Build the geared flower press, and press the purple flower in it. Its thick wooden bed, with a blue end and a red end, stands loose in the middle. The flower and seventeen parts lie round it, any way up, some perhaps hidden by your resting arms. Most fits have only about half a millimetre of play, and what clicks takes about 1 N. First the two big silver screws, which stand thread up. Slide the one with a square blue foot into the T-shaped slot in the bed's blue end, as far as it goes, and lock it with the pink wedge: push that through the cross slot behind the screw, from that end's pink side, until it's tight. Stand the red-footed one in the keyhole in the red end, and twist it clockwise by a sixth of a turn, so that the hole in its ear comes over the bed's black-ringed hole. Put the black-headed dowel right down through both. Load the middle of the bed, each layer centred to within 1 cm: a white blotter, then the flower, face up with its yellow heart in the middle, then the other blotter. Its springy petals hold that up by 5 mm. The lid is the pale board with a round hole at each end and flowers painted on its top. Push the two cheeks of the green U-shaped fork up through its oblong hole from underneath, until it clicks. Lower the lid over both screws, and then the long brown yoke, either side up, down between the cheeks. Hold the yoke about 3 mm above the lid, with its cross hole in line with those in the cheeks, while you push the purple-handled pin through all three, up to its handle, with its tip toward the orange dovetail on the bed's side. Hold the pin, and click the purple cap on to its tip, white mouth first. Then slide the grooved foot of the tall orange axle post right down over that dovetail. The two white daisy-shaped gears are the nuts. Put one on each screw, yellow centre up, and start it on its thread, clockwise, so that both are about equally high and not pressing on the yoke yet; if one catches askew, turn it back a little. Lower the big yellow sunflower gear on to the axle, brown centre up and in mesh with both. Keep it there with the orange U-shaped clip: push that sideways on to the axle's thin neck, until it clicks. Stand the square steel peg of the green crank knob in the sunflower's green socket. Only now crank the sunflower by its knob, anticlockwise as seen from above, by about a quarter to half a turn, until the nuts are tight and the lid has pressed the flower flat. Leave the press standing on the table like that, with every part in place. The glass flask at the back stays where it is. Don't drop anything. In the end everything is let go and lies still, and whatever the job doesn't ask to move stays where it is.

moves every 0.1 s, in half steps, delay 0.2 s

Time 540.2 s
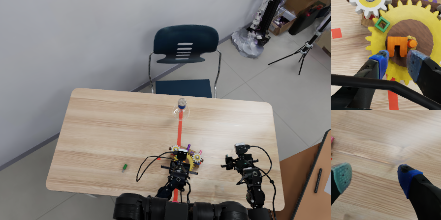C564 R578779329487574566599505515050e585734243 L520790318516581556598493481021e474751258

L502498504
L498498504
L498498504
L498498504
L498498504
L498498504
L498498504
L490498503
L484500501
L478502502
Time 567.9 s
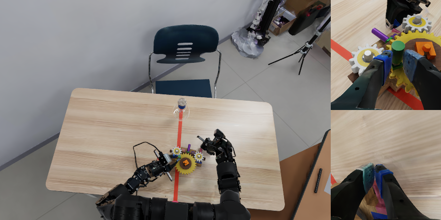C564 R548811351469588535574546451000e561739288 L516790326587522545547495412013e444744269

R495502486
R492502483
R492502483
R492504481
R492504481
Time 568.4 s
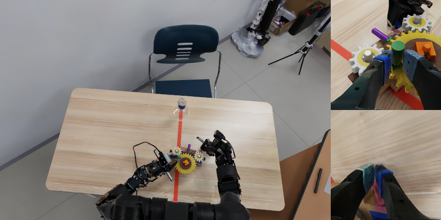C564 R548811349470588536574545451000e562740285 L516790326587522545547495412013e444744269

R492504483
R493506487494498505500
R493506487494498505500
R493506489494498503500
R493504489
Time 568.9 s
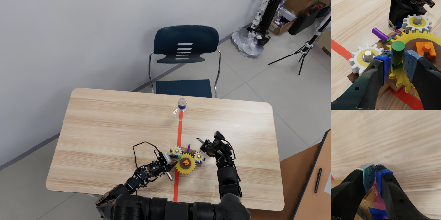C564 R548810348470588537574546451000e562741283 L516790326587522545547495412013e444744269

R493504489
R493504491
R493504493
R495504492
R495504492
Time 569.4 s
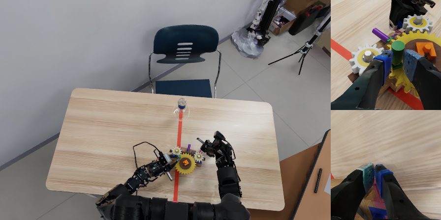C564 R547810348469588536574546451000e563741283 L516790326587522545547495412013e444744269

R500496504 L493502487
R507486515 L486502475500502502490
R523474510510496499500 L485506467
R539462505522492496500 L489508465
R559460485538488493540 L495508462
R566456476553482491540 L497508462
R563460458563476488540 L501508462
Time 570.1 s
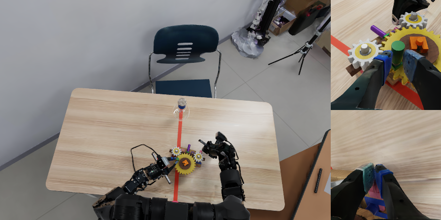C564 R551806344465585540577550461011e568742275 L513790322586521546548497412013e442742266

R558464451567474488540 L505508461
R543466446569474490536 L509506461
R535468445567474490521 L514506459496504500490
R521466446567472490507 L519506462496506498490
R514466449567472490500 L525504464496506496490
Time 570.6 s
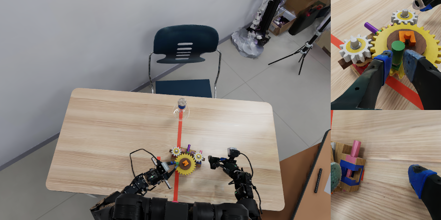C564 R562800329456555571584552513079e578741251 L514790316585521548549498413013e440742263

R501470448566472492500 L523502470
R489468449566472494500 L525502470496504498490
R469466447570468492500 L524502472496504498490
R461464443576466491500 L526502472496506498490
R460464457564470494500 L520500478498504498490
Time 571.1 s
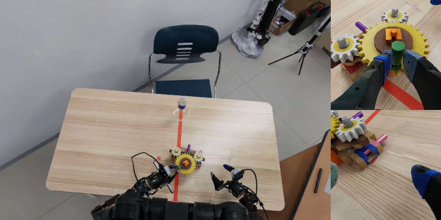C564 R562796315441518578580526554080e579740246 L516790312586522547549497413013e441742261

R463472467546476498500 L515502483
R485480493524490500500 L513502485496506498490
R501486508510498501500 L513500485496506498490
R503484510508500501500 L513502483496506498490
R501484510508498501500 L513502483496506498490
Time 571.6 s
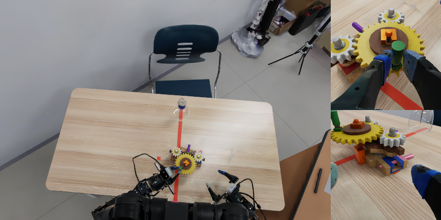C564 R555793307430498571571505570080e577742251 L517790312585522548549497413013e441742260

R501484508506498503500 L513502485498506498490
R501484508506498503500 L509502487
R501488506 L505500492
R500492504 L502500496
R500496502 L500502496
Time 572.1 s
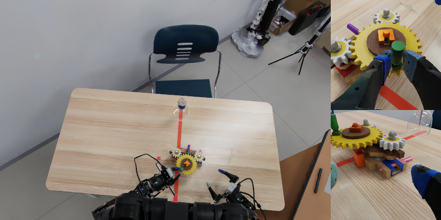C564 R555792308429496571571504571080e577742251 L519790311586521546548496412013e442742261

hold
hold
hold
hold
L493500509
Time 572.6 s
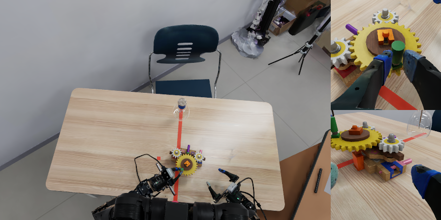C564 R555792308429495570570504571080e577742252 L519790310587521545547496412013e442742261

L486500521502498502490
L488500521502496502526
L490498519504494502526
L489498517504494502519
L489498517502494502500
L490500519502494502500
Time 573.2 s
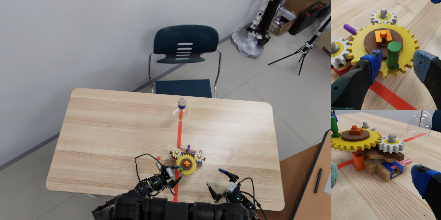C564 R555792308429495570570504571080e577742252 L519790310588521543545495411037e442742261

L490498519504494502500
L493498513
L495498508
L497498506
L486484497
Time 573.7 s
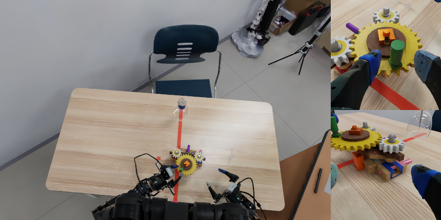C564 R555792308429495570570504571080e577742252 L518791311587522545547496412037e441742261

L475470490
L460464502
L451466514
L445476537
L446488547502498500500
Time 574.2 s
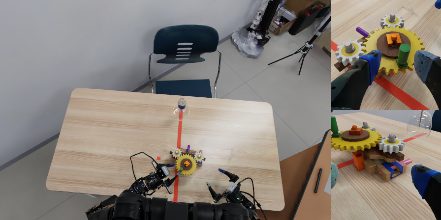C564 R555792308429495570570504571080e577742252 L511784313586521546548496412037e436738261

L445496557
L467498535
L469500539
L464504547500500496500
L453508564
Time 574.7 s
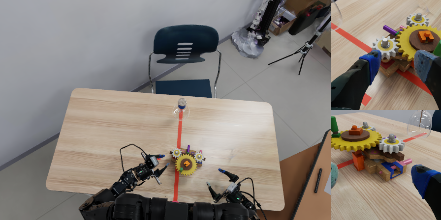C564 R555792308429495570570504571080e577742252 L501782322587521545547495412037e433735265

L455510560
L464512551
L471514541
L481512532
L486512523
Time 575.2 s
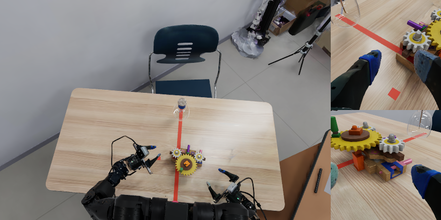C564 R555792308429495570570504571080e577742252 L490785335586520548549496413037e434735272

L495506510e502494522
L497504508500500498500e500492522
L495506508
L487506515
L493506511
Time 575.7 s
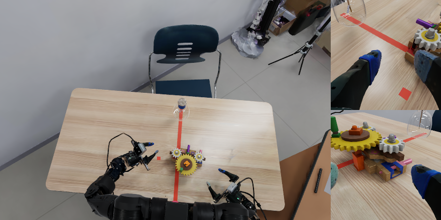C564 R555792308429495570570504571080e577742252 L487787339586519548549495413037e436736277

L499506508
L497508508
L499506506
L502504502e501494514
L506502497e499494510
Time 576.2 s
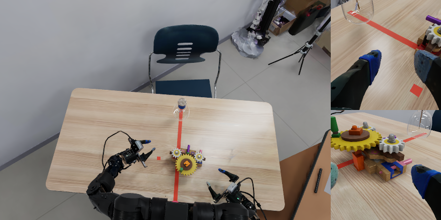C564 R555792308429495570570504571080e577742252 L484788342585519548550496413037e437736279

L504500498
hold
hold
hold
hold
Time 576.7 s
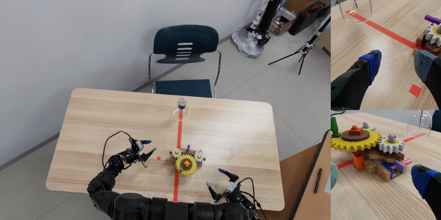C564 R555792308429495570570504571080e577742252 L485789341586519547549495413037e437735280

hold
hold
hold
hold
hold
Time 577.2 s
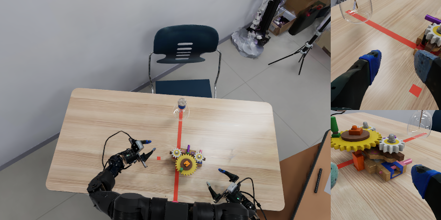C564 R555792308429495570570504571080e577742252 L485789341586519547549495413037e437735280

hold
hold
hold
hold
hold
